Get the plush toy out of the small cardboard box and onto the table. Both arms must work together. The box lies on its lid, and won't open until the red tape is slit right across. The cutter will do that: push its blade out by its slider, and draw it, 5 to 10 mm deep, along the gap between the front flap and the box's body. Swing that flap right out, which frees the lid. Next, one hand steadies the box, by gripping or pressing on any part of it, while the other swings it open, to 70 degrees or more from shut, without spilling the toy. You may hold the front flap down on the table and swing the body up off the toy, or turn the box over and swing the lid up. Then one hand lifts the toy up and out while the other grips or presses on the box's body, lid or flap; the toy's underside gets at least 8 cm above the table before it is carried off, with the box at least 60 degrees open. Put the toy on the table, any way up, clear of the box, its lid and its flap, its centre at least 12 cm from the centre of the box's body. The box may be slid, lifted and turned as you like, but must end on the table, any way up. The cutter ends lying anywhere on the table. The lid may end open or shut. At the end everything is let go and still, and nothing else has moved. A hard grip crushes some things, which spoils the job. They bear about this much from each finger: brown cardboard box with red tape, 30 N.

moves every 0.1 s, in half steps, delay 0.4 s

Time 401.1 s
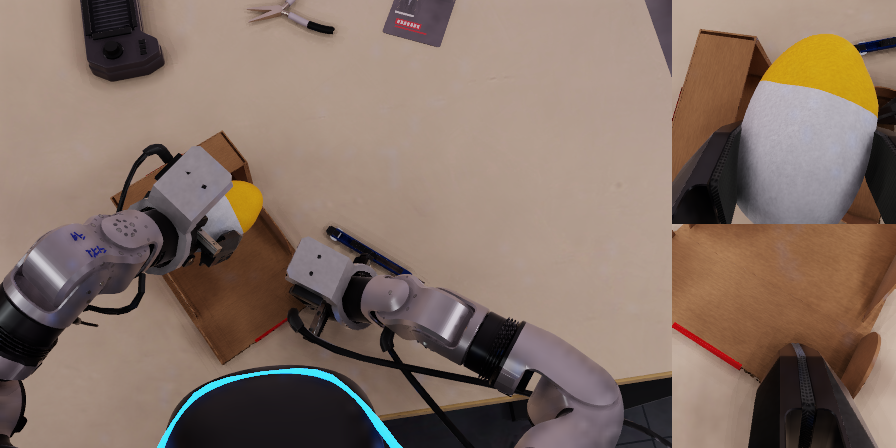C567 R489703315430565529538499593000e556660277 L471671326536577553574511433060e429640270

R505510493 L445504460506502499500
R505510493 L445508462507502497500
R505510493 L445510464507504497500
R505510493 L448510466507504497500
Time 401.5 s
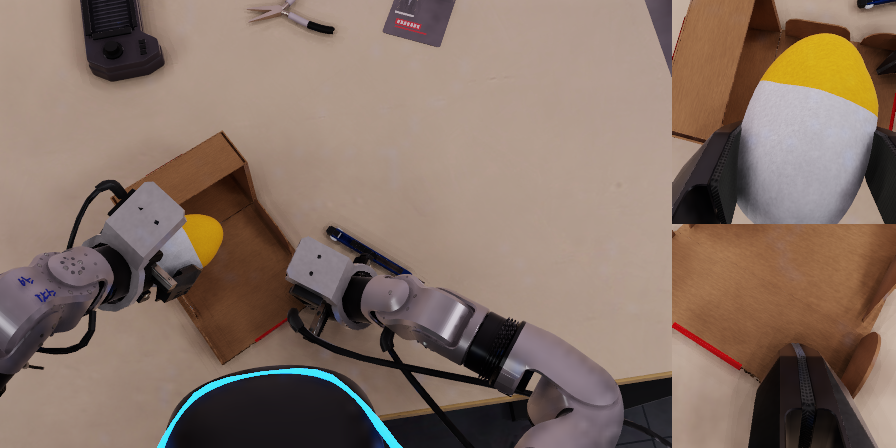C567 R489703315430565529538499593000e556660277 L459674317535579551575509434060e421638259

R511498492 L455522473508504497500
R518484490 L461538478508502497500
R520478491 L468540485508502499500
R517464496 L469552489506500501500
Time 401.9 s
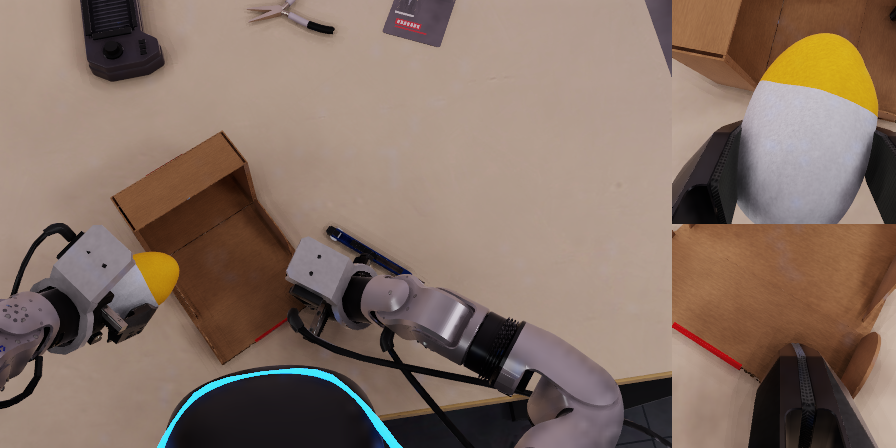C567 R489703315430565529538499593000e556660277 L448678308535579550575508434060e417634246

R510456499 L473558490
R503448505505500509500 L473562490
R493456507507498509500 L479540493
R497452508507500509500 L484532496
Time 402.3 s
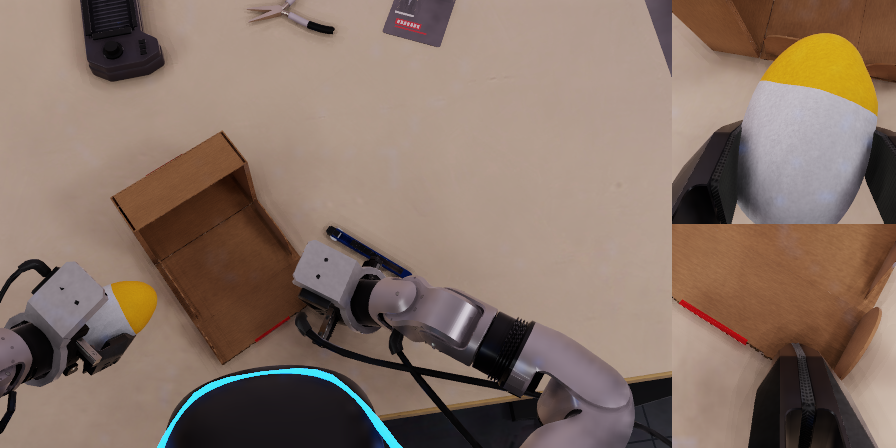C567 R493703313434570527538500593000e558659277 L442685303537577551574509433060e417631239

R499448506505500509500 L487530494
R501442508507500509500 L489534494
R495454507507498509500 L489524494
R493458509507498509500 L491518495
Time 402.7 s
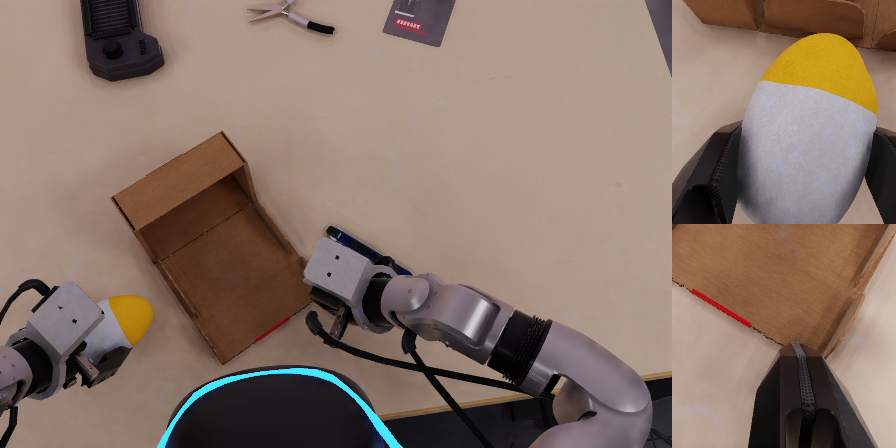C567 R496700312434571526538501593000e561656276 L440693302538576552574510433060e416635239

R493458509507498507500 L491516495
R495456509507500507500 L493516495
R495458509507500507500 L493516495
R495458509507500509500 L493516495
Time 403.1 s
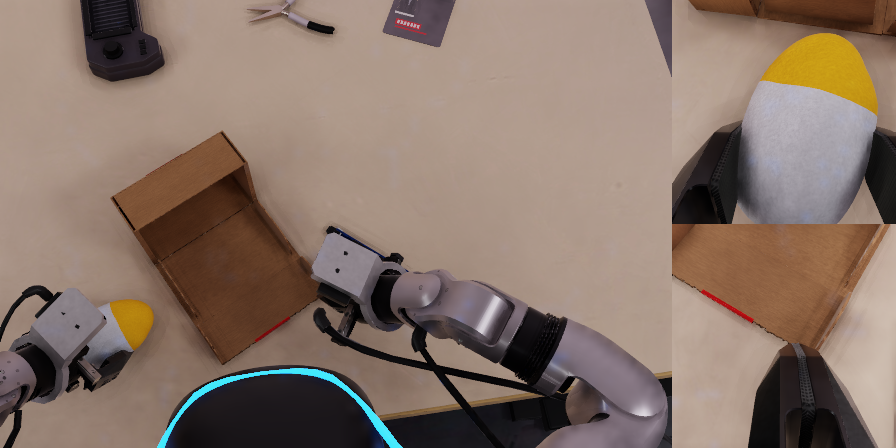C567 R498696312434571526538501592000e563653275 L439697302537576553574510433060e416638239

R495458509507500509500 L493518495
R493462509507500509500 L493514495
R490470511507498507500 L493510495
R488474510507498507500 L493506495
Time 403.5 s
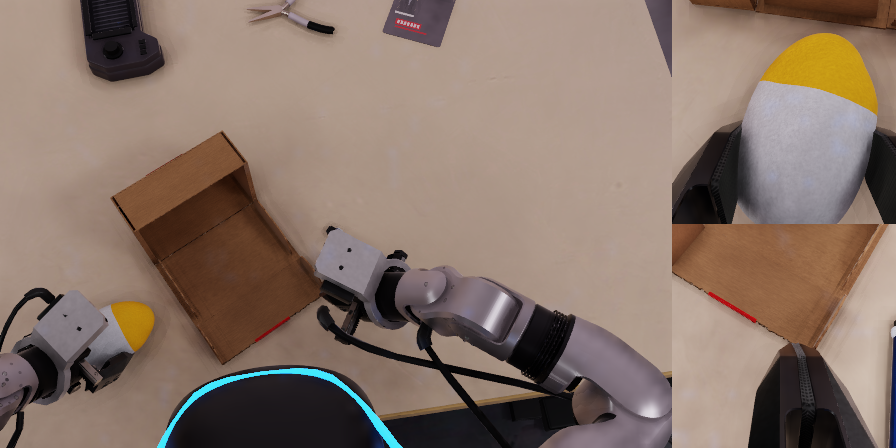C567 R499693311434571526538502593000e564652275 L439699302537576553574510433060e416639239

R490474513507500507500 L493506495
R492478513507500507500 L494504497
R492478513507500507500 L496502497
R492480511507500505500
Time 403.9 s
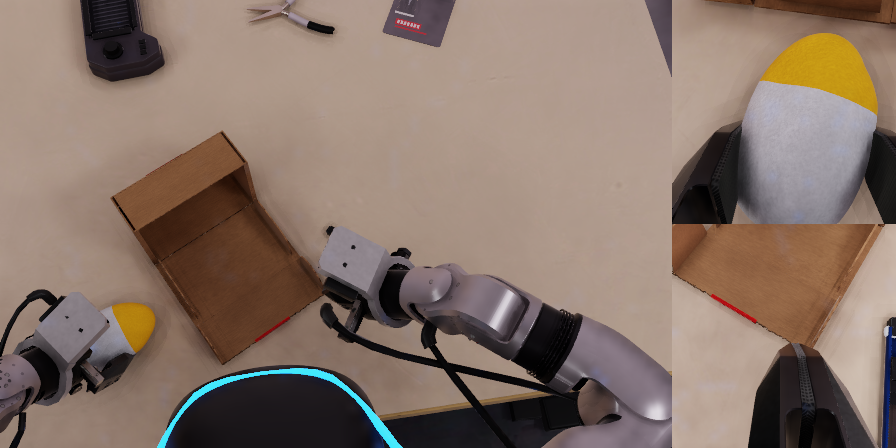C567 R499691311434570526538502592000e564651275 L439700302537576553574510433060e416640239

R495486507506500503500
R497492504
R498496500
hold
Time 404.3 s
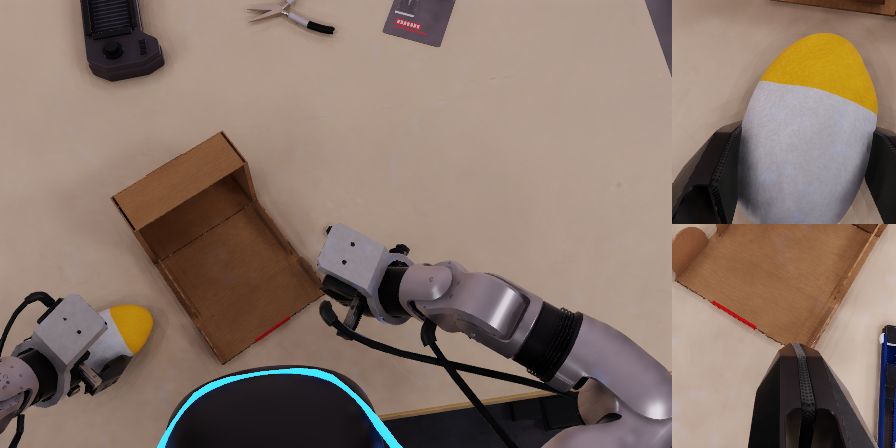C567 R498689312432569526538501593000e564650275 L438701301536577553574510434060e416640239

hold
hold
L500500500500500500523
L500500500500500500523
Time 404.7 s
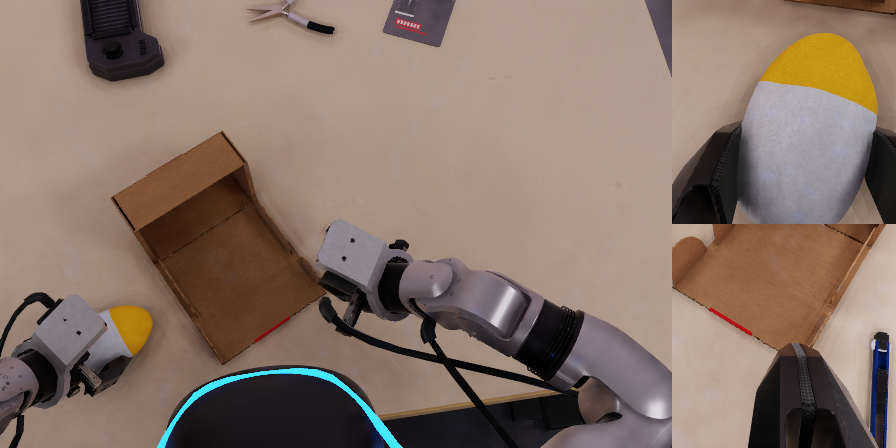C567 R498688313432568528538500593000e564650276 L438701301536577553574510434060e416640239

L500500500500500500514
hold
hold
hold
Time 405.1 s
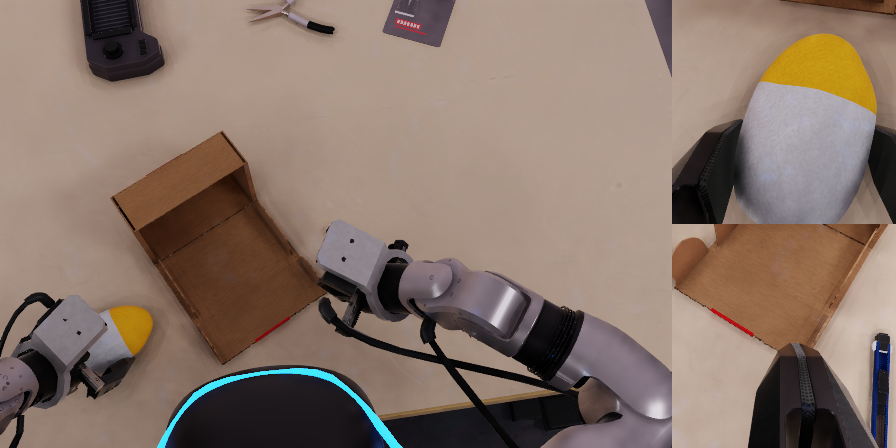C567 R498688313432568528537500593000e564650276 L438701301536577553574510434080e416640239

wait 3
L502476498
L505450497
L501426492
L501420490
L494412485
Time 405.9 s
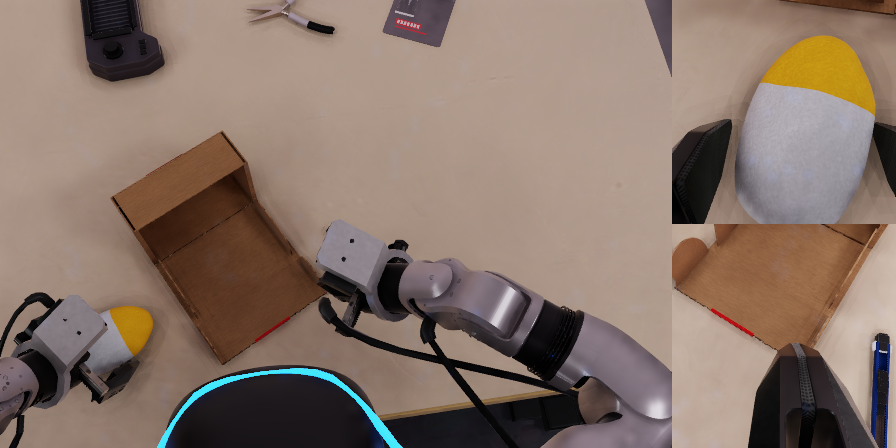C567 R498688313432568528537500593000e564650276 L438700301536577552574511433081e416639239

L492406485503500492500
L495436491503500492500
L504470499503500490500
L504498499499498492500
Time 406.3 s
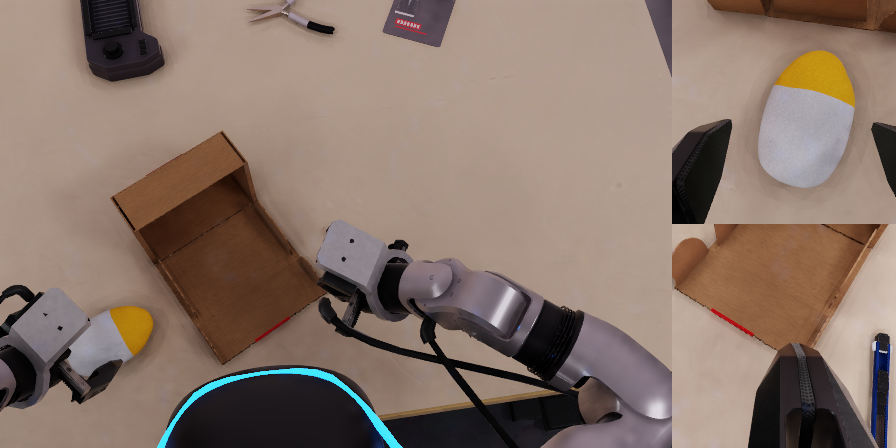C567 R498688313432568528537500593000e564650276 L436689299534579552574512433081e417627237

hold
L496502499
L494502499
L494502499
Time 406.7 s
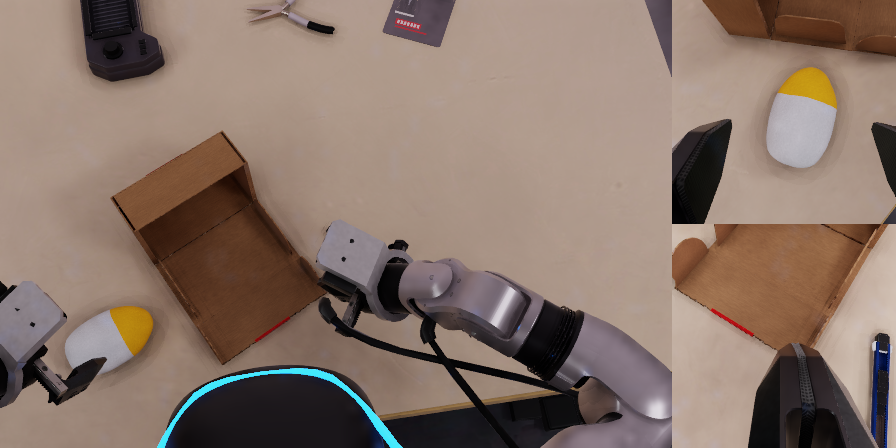C567 R498688313432568528537500593000e564650276 L436679297537577552573511432081e421615237

L496502499
hold
hold
hold
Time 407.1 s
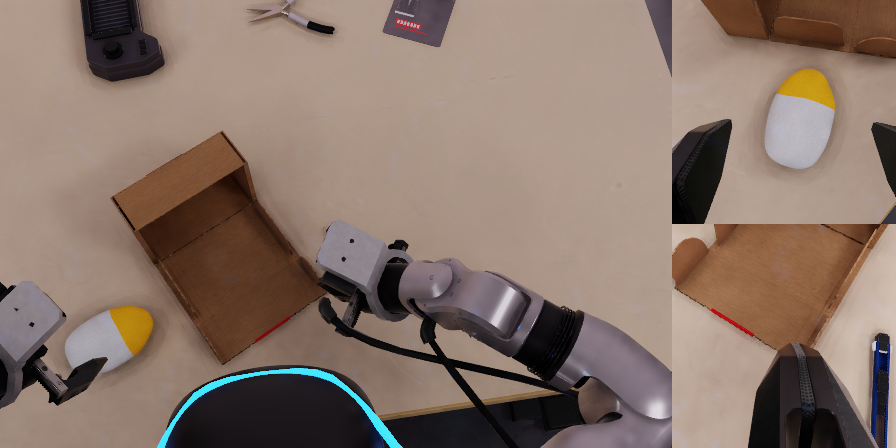C567 R498688313432568528537500593000e564650276 L436679297537577552573510433081e421615237

hold
R500500500500500500540
R500500500500500500540
R500500500500500500540
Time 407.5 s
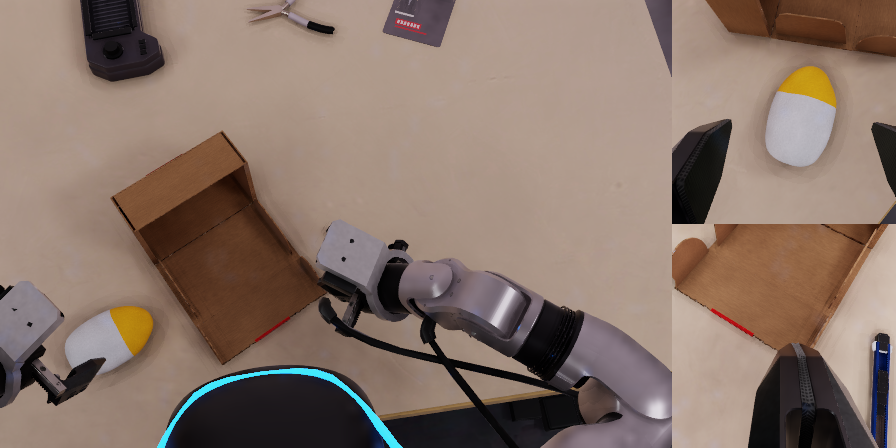C567 R498688313432568528537500593000e564650276 L435679297537577552574510433081e421616237

R500500500500500500540
R500500500500500500539
R500500500500500500524
R500500500500500500508
hold
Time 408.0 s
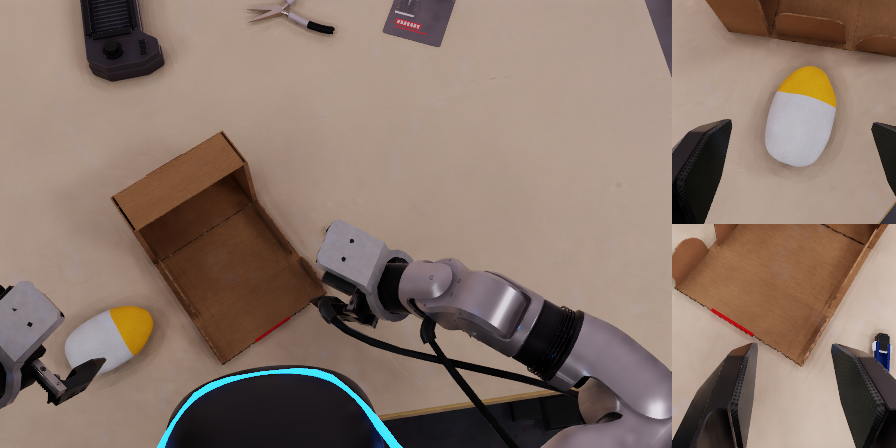C567 R498688313432568528537500593050e564650276 L436679297537577552574510433081e421616237

hold
hold
hold
hold
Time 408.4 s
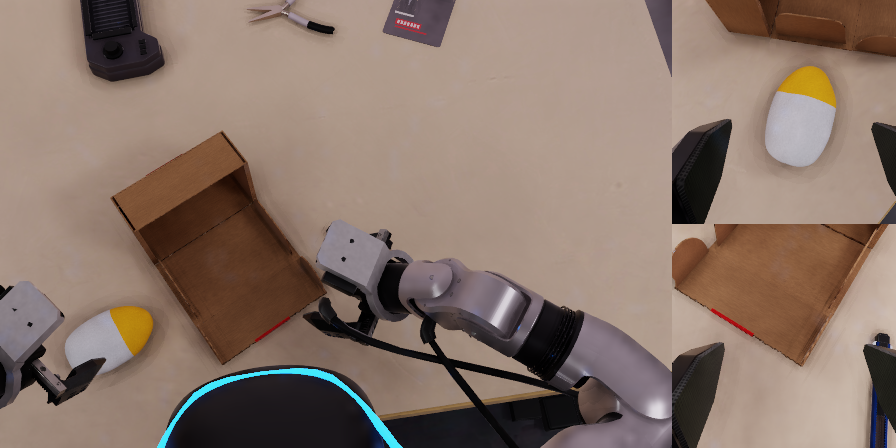C567 R498688313432568528537500593081e564650276 L436679297537577552574510433081e421616237

hold
hold
hold
hold
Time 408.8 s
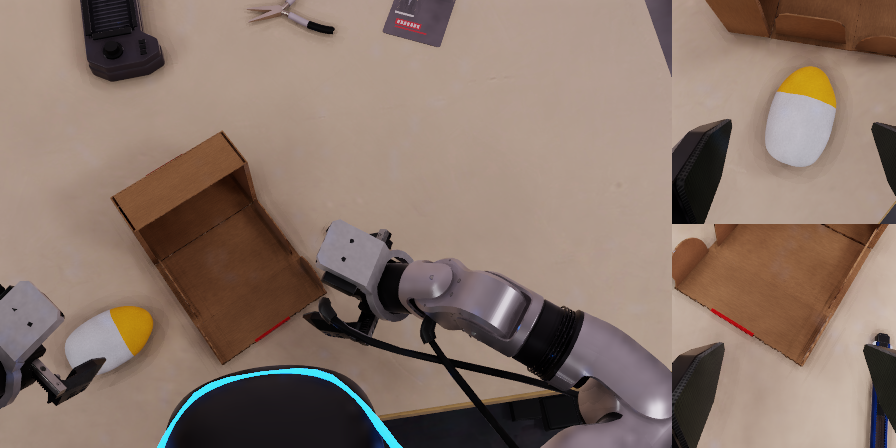C567 R498688313432568528537500593081e564650276 L436679297537577552574510433081e421616237

hold
hold
hold
hold
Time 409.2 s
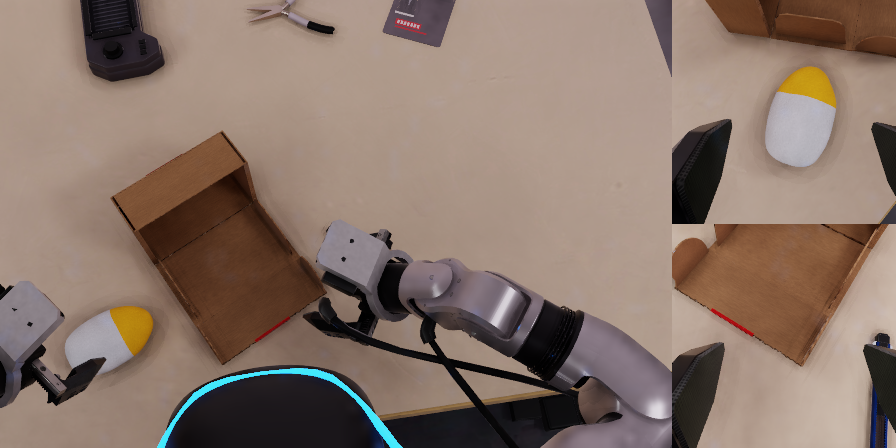C567 R498688313432568528537500593081e564650276 L436679297537577552574510433081e421616237

hold
hold
hold
hold
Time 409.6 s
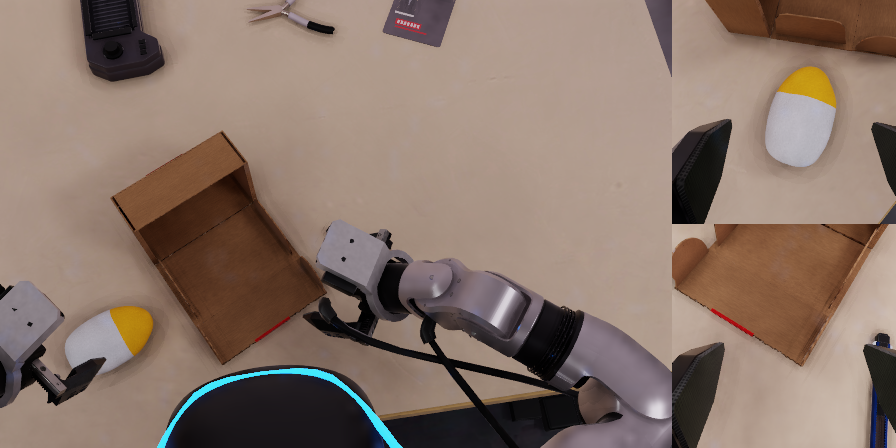C567 R498688313432568528537500593081e564650276 L436679297537577552574510433081e421616237

done
